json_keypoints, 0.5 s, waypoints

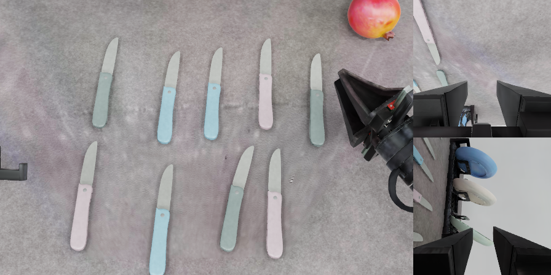R 337 -199 139, 83 56 -2, 2 1 100, 24. L 238 241 128, 47 -1 -88, 5 100 1, 35. Camera 2 -15 723, 41 -2 -91, -1 -100 2
{"right": {"points": [238.0, -266.4, 141.1, 336.8, -199.0, 116.8, 337.5, -198.7, 161.2]}, "left": {"points": [182.4, 242.2, 234.6, 239.8, 268.2, 128.8, 237.0, 213.6, 128.1]}}

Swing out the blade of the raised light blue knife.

{"right": {"points": [237.9, -266.3, 141.0, 336.7, -198.9, 115.9, 337.5, -198.6, 161.7]}, "left": {"points": [173.4, 257.4, 236.7, 233.6, 282.9, 132.4, 231.4, 228.0, 132.2]}}
